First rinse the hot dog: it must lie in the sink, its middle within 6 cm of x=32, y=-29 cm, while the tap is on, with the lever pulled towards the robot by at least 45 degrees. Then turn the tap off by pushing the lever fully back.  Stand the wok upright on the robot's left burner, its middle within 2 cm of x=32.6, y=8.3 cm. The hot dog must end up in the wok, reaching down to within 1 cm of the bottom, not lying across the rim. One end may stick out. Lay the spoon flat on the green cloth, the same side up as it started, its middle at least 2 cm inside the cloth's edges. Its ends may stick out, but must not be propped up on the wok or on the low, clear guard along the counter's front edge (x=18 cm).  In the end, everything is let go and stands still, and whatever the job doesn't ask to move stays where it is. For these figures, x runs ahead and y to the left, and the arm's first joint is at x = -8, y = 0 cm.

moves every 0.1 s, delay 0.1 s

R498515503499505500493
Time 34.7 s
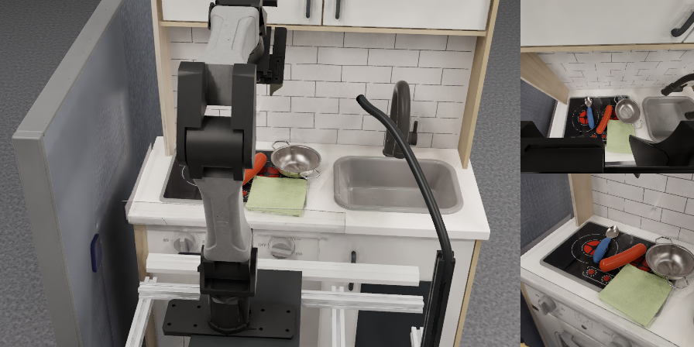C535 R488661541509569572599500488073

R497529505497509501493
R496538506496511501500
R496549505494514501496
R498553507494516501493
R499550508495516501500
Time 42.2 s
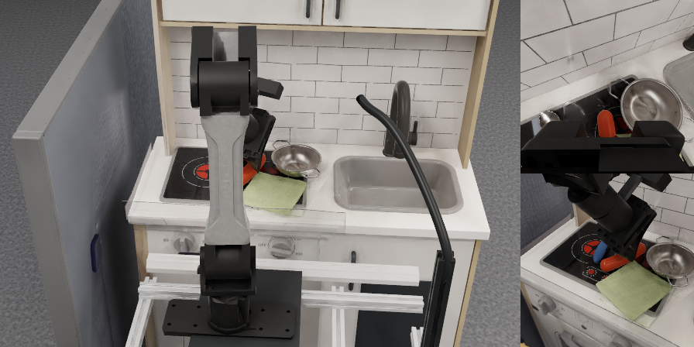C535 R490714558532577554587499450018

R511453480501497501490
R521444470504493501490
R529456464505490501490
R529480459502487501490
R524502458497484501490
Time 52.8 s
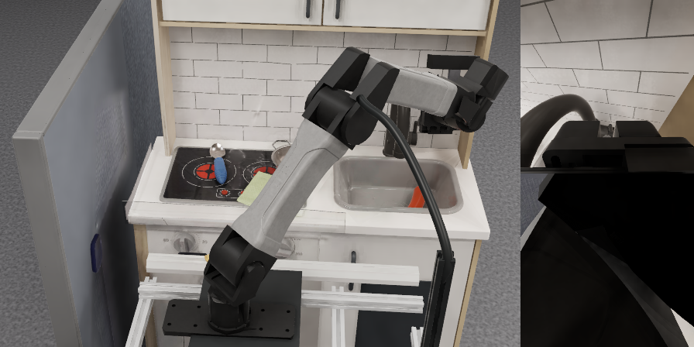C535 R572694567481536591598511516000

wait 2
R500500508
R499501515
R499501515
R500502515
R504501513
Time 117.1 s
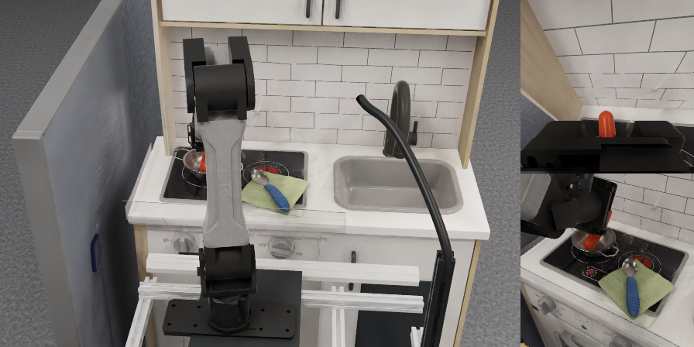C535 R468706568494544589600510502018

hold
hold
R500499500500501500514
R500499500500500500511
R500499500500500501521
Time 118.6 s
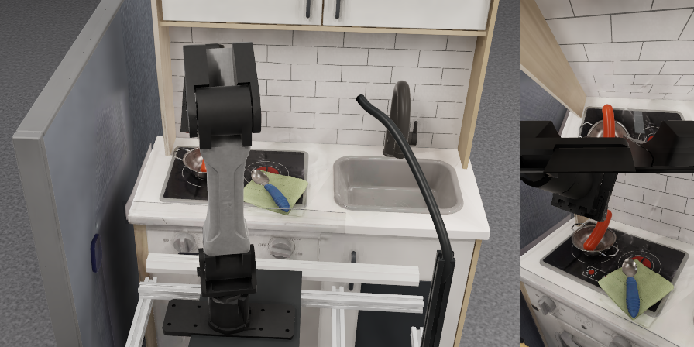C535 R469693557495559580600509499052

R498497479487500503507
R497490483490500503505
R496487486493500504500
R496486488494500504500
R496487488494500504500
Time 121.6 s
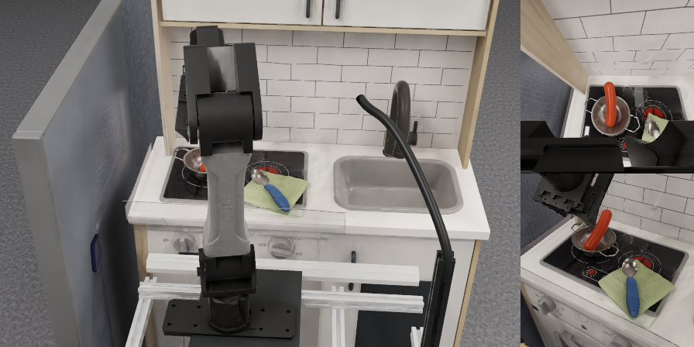C535 R467691547492574567599512498060

hold
hold
hold
hold
hold
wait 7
done
